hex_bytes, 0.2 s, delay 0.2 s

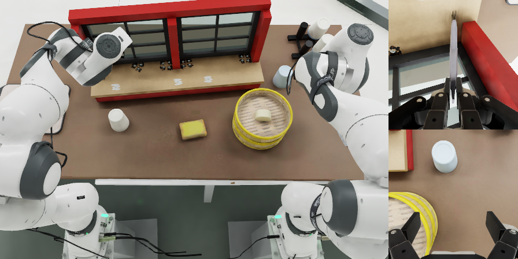R 418 929 636, -2 96 27, 100 0 7, 88. L -352 933 757, -31 78 54, -95 -31 -10, 11. Camera 1135, -1 91 42, 100 1 0

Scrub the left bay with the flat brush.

8008008008008008000007C96A47B38027F87F9FFF
